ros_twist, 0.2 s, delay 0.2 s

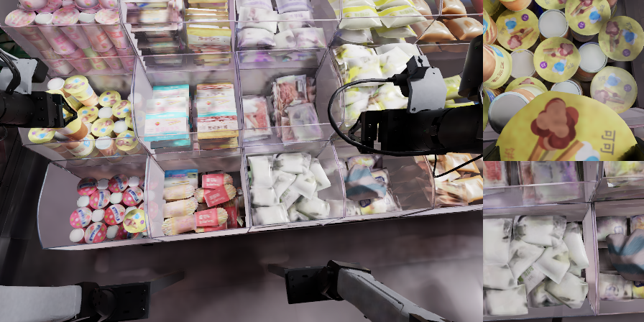R 274 -325 356, 49 1 -87, -2 -100 -2, 98. L 409 341 272, 48 -2 -88, -5 -100 0, 66. Camera 83 -38 705, 39 -7 -92, -8 -100 4

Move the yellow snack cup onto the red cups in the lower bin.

right_twist: {linear: {x: 0.000, y: 0.000, z: 0.000}, angular: {x: 0.00, y: 0.00, z: 0.00}}
right_gripper: {position: 0.098}
left_twist: {linear: {x: -0.095, y: -0.050, z: -0.056}, angular: {x: -0.03, y: -0.01, z: -0.49}}
left_gripper: {position: 0.052}
